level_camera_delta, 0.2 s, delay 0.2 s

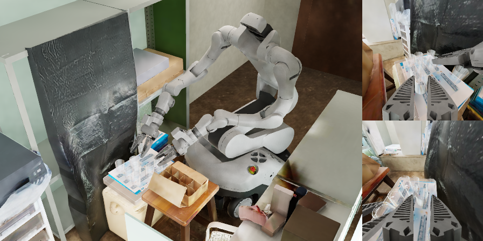R -235 1264 1538, -46 61 -64, -81 0 59, 58. L -120 1280 1492, -79 54 -28, -33 -1 94, 43. Camera 1272, 0 56 83, 100 0 0

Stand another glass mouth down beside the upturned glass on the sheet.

R491520488499500500499 L500504501499501499513
